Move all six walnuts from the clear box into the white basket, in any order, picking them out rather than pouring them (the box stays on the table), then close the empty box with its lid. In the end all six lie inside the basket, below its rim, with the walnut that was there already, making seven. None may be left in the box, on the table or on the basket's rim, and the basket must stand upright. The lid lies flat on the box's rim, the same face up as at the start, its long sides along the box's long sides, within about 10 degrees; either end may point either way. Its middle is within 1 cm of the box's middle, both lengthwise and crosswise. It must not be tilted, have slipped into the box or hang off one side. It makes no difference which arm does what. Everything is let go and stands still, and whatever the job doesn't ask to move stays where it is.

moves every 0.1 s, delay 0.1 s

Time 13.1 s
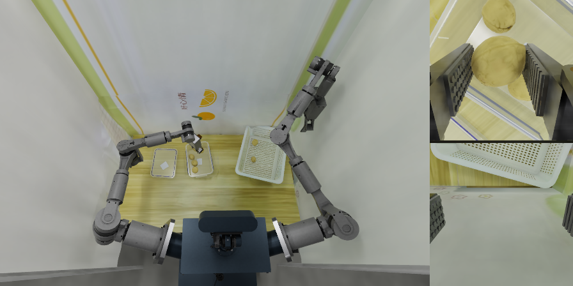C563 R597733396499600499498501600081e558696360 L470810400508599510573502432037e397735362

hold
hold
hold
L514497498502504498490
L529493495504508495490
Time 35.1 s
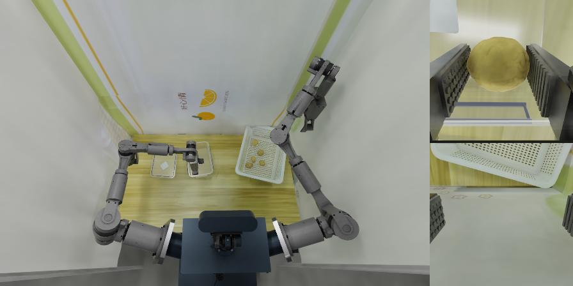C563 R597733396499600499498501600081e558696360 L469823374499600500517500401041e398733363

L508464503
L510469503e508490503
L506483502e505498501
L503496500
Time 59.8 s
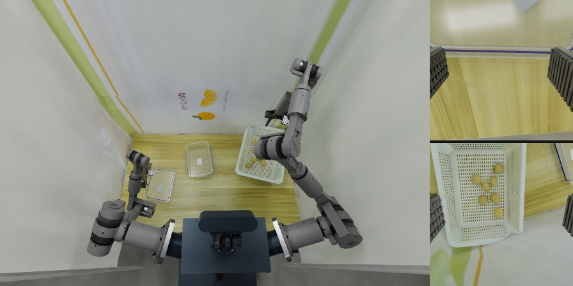C563 R563724384482598495405484527081e546649324 L405816354500600500490499401073e400791311

Le501501498
hold
hold
hold
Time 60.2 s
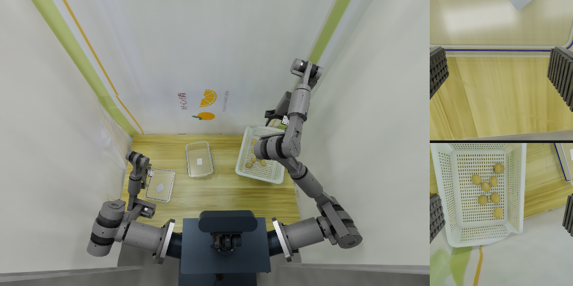C563 R563724384482598495405484527081e545649323 L405816353500600499489499401073e400792310

hold
R496512497500501500493 L494508501
R491525493500502501493 L488516503
R486539487500503501484 L481523502
R483551483500503502489e483507485 L477528503e469503478
R482555481500504502484e494493483 L483527501e473502479
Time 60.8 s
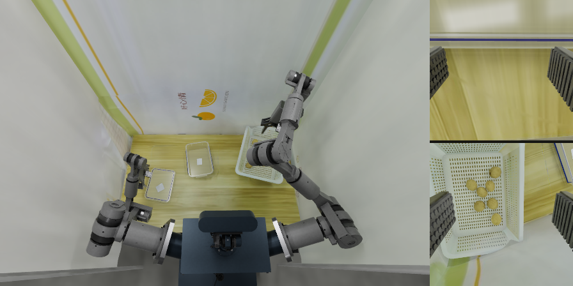C563 R558741380480598496406482530063e540652320 L398826355501600500489501401073e394793304

R479555479500504502491 L488524499
R478554480500504502483 L499517498
R479554480499504503490e504493499 L507512496
R473551480499504503482e505494502 L517506494500498500500
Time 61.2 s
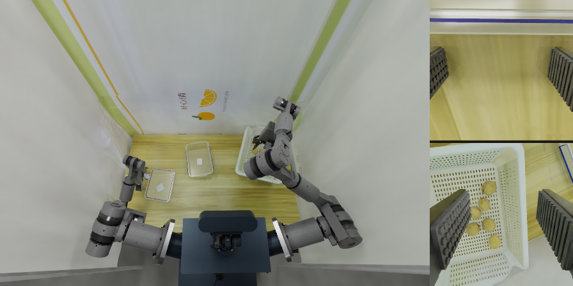C563 R550762373477597498409479536046e538651315 L396833355500600500489500401073e389794298

R467548479500504503489 L524501492500495500500e510502495
R459541480502499506491 L530500491500493500500e512502496
R454536482503493509500e510497515 L532500489500493500500
R449528483503491511500e515496520 L527500492500495500500
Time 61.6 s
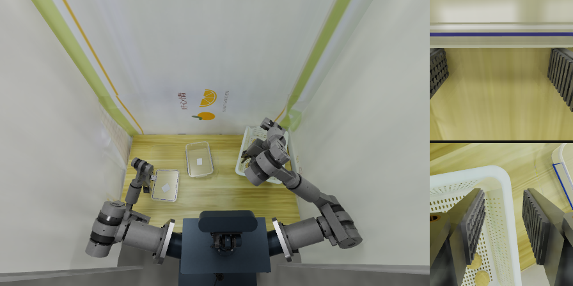C563 R534782365470595501411471536029e538651317 L407834352500600500498500400073e394795296

R444521483503491511500 L520500494500496500500
R442519485504491510500 L510500496e492499500
R442517486504492511500e512506525 L503500499e482498502
R442516486504492511500e516509532 L497500500
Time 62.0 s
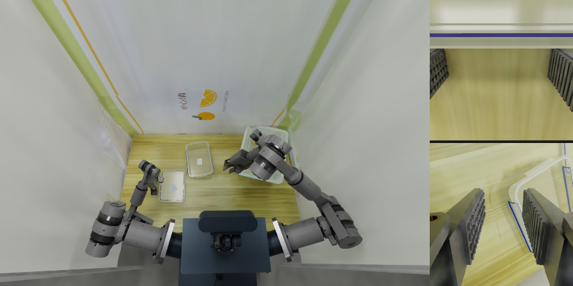C563 R507792358452588502414453519029e541654325 L414834349500600500503500400073e397796295

R440514485503491511500
R441515485504491510500
R443517486504492510500e492530518 Le488498503
R451521489503493509500e495533521 Le485497503
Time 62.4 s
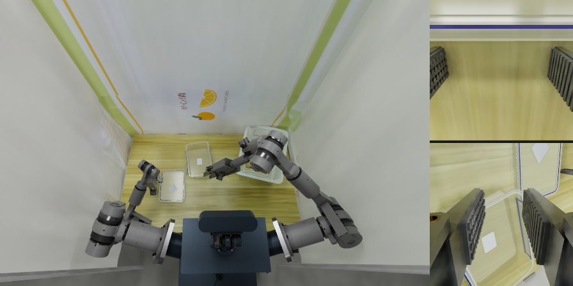C563 R484797353440580500420440505029e541661333 L414834349500600500503500400073e395795295

R457522491502494508500 L498500501
R467525494501497503500
R474527496e505530522
R476527497e509534525 Le486497503
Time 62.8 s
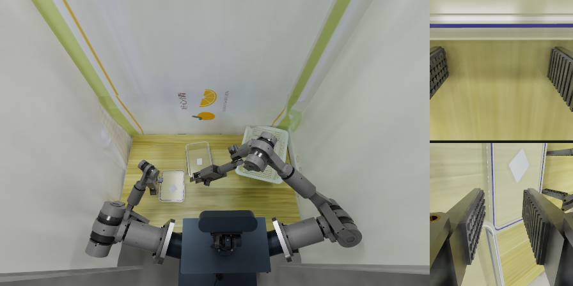C563 R465809349434575499425434498029e538677341 L414834349500600500503500400073e392795296

R477528498 Le485496503
R481525498
R485521498e508531516
R492511499e507518511
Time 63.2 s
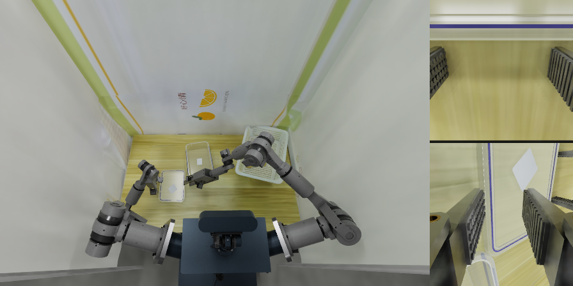C563 R458818349434575498425434498029e540688348 L414834350499600500503500400073e390794297

R498503500
hold
hold
hold
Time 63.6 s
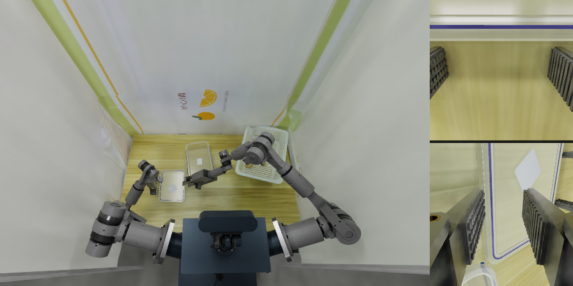C563 R457820349434575498425434498029e542692350 L414834350499600500503500400073e389794297

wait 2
R494507505 L499501499
R487514510 L498501499
R489517507
R494519502e508527508
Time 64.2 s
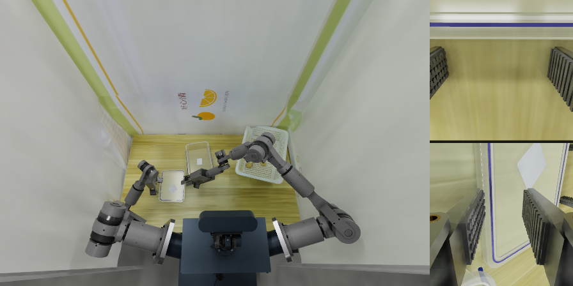C563 R453824351434575498425434498029e544698353 L413834349499600500503500400073e388794297

R498512500e509518508 Le493498502
R500503499 Le493498502
hold
hold
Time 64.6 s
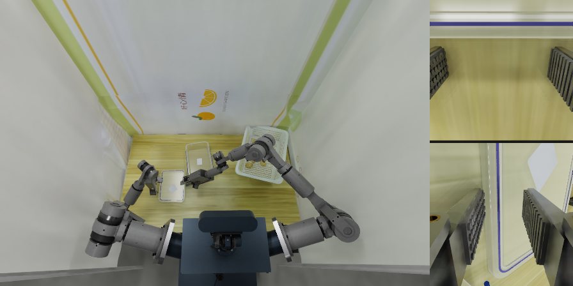C563 R452828352434575498425434498029e546703355 L413834350499600500503500400073e387793297

hold
R500501500e506505505
R500502500e507507505
R500500500
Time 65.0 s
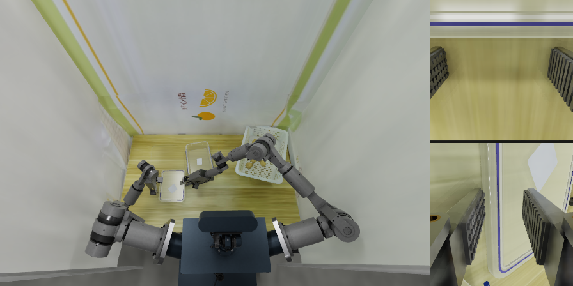C563 R453828351434575498425434498029e547704356 L413834349499600500503500400073e387793297

R500500500
R502498500
R498499499
hold
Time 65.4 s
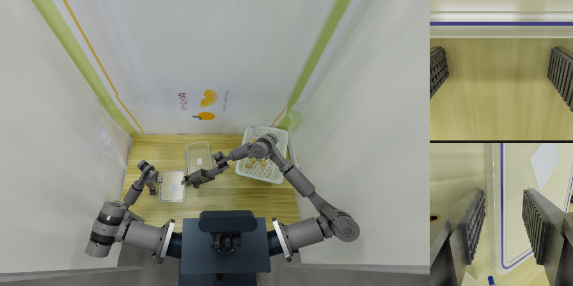C563 R453828352434575498425434498029e548704357 L413834349499600500503500400073e387793297

R493500499 L502501501
R486499498 L504501501
R488498499 L505500500
R491497500 L504501499
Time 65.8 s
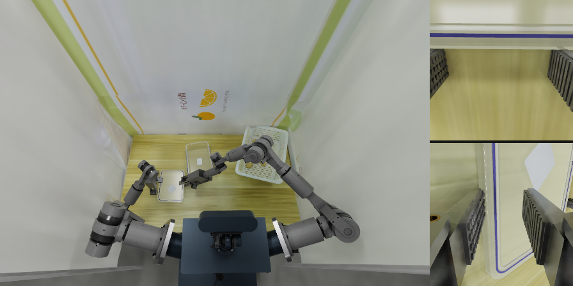C563 R450828351434575499425434499029e544703353 L414834350499600500503500400073e387793297

R492496500 L505500499
R492496500 L506500499e495498503
R494493500 L505498500e494497504
R500500500500500500500 L500500500500500500500
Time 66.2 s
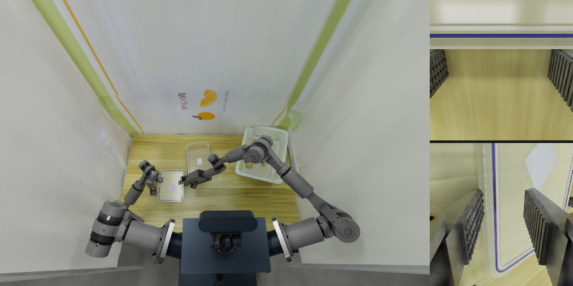C563 R450827352434575500425434498030e543703353 L413834349497600499505500400073e386793298

R500500500500500500500 L500500500500500500500
R493492499 L505499499
R499497500 L501499500
R500498500 L500500500
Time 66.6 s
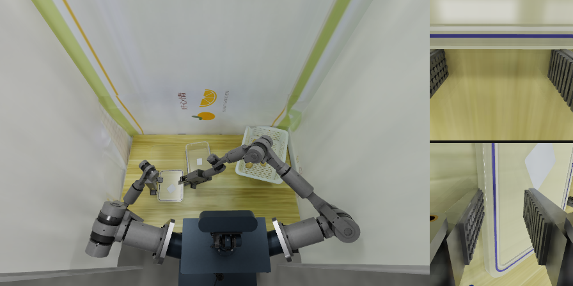C563 R450827352434575500425434497030e543703353 L413834349497600499504499400073e385793298

R501499500 L500500500
R501499500 L500500500
R501499499 L499500500
hold
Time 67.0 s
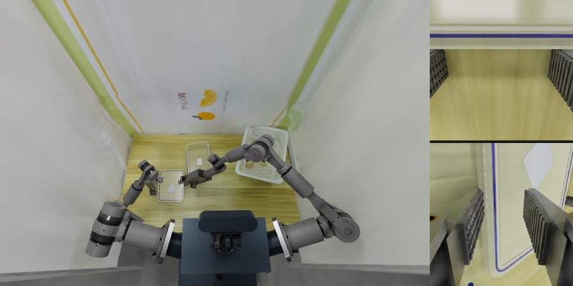C563 R450827352433575499425433498030e545703354 L413834349498600499504500400073e385793298

hold
hold
hold
R494495500 L504498500500500507500
R489491500499500500500 L508496500500500514500
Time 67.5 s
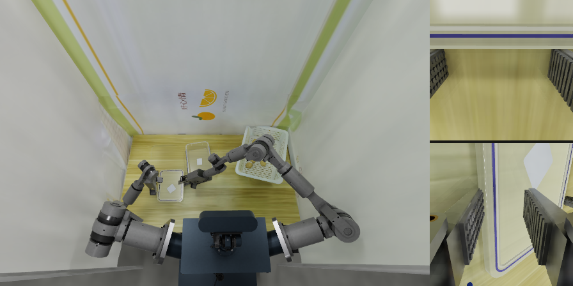C563 R449826352434575499425434498030e544702354 L412834349493600499505499400073e386792300

R494490500 L507493501500501511500
R497490500 L505490501500502506500
R497492500 L505494501
R497496500 L504499501
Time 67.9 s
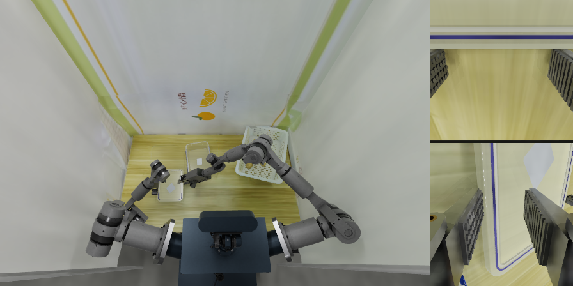C563 R449824352434575499425434498031e542699351 L412831349480598498506499400073e391792305

R497498500 L503500500
R498498499 L504500500
R497497499 L504500501
R497498500 L504500501
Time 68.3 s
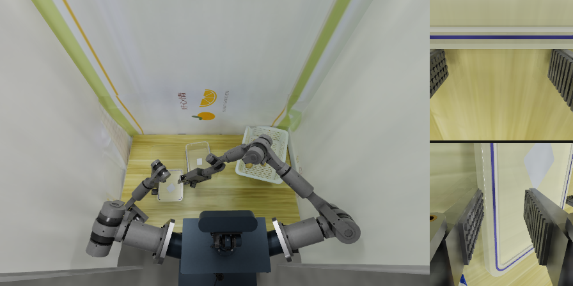C563 R449824352435576499424435498031e541698351 L412831349479598498505499400073e392792305

R497498500 L503500500
R497497499 L503500500
R497498499 L504500500
R497498500 L504500500
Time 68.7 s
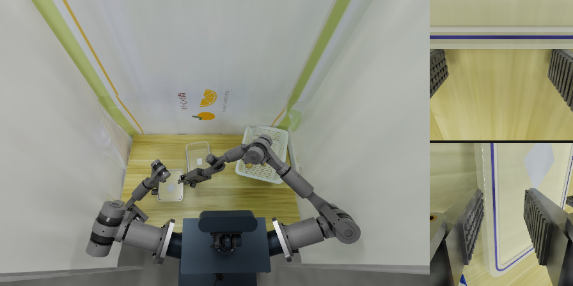C563 R449824352435576499424435498031e541698351 L412831349479598498505499400073e392792305

R497497500 L503500500
R497497499 L504500500
R497498499 L504500501
R497498500 L504500501
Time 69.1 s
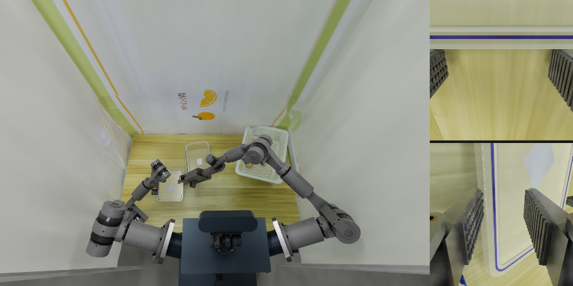C563 R449824352435576499424435497031e541698351 L412831349479598498505499400073e392792305

R498498500 L504500500
R498497499 L503500500
R499490499 L502491500
R500482499 L500482500
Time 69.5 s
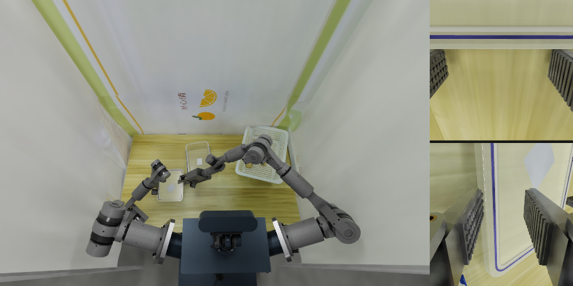C563 R449823352434576499424434498031e542697351 L412830349479598498505499400073e392791306

R499474500 L502476502
R498470501 L503472502
R507478511500499497500 L513480511501499497500
R517487521500498494500 L524489519501498495500e510491523
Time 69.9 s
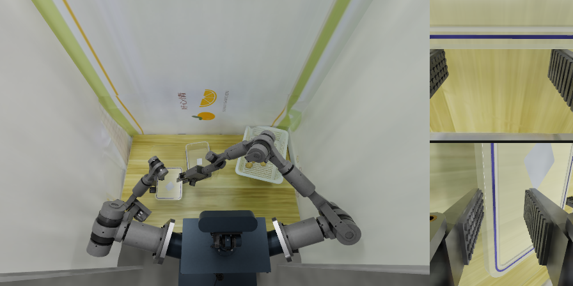C563 R450813352435576498424435498031e542688349 L413820349481598498505499400073e396790312

R521494526501497493500 L528495522501498495500e508490522
R522498527501497492500 L528498524501498496500
R522499527501498492500 L528499523500497496500
R522499526501498493500 L529500523500497495500
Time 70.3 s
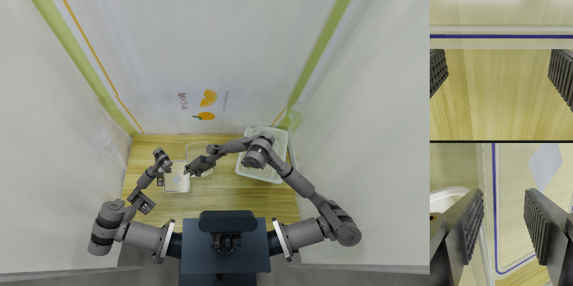C563 R460811363444583495417444494031e538681344 L424818359487599498508499400073e400786321

R522500527501498493500 L529500523501497495500e506489518
R522500527501498492500 L529499523501497496500e504488519
R522500526500498492500 L527499524501497496500
R522501527500498493500 L528499523501497495500
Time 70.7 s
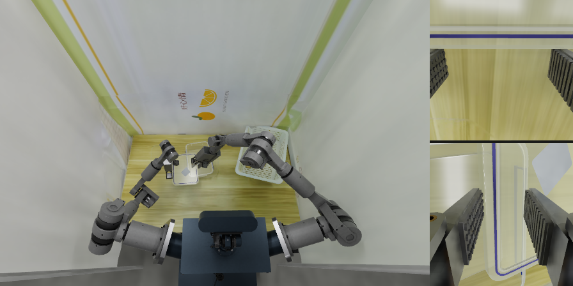C563 R472812376457590494411457489031e539681344 L436819370494600499513499401073e405781329

R522501527501498493500 L529500522500497496500
R522501526501498493500 L529500523500497497500e508485519
R521502524501498493500 L527499522501497498500e506484520
R519502523501498493500e510510512 L524498521501498500500
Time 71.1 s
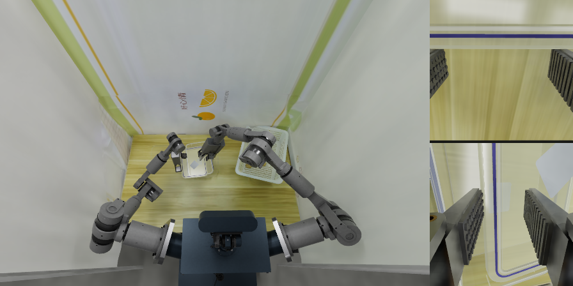C563 R483812387468595494407468485031e541685347 L448819380499600499517499401073e409776335

R513501517501499496500e511507512 L519499515500498500500
R508501511501499498500 L514499511
R503500505 L508499506e498493508
L504499501e495496505
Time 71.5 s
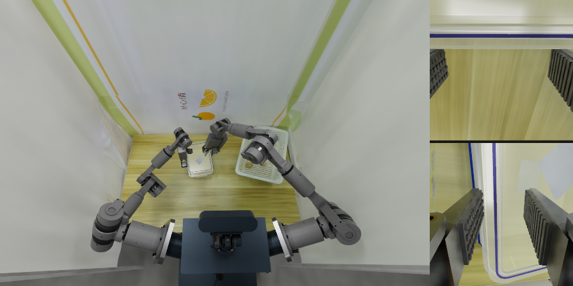C563 R488813393474596495405473482031e543687350 L453819385498600499519499402073e412773339

R498499500
R498500500
R497500500
R497499500
R498499500
R498499499
R497502498 L501502500
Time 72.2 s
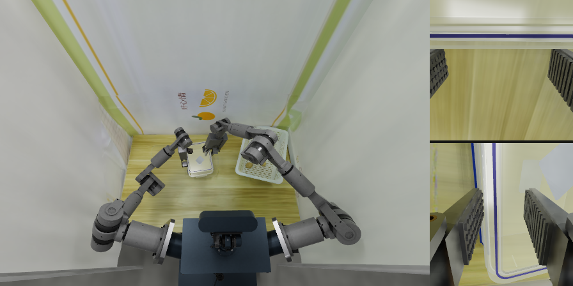C563 R488813393474596495405474482031e543688350 L453819385498600499519499402073e411772340

R496505498 L501504499
R497505498 L501505499
R497504499e508503507 L501505500e491498502
R497503500e510503509 L502503500e489496504
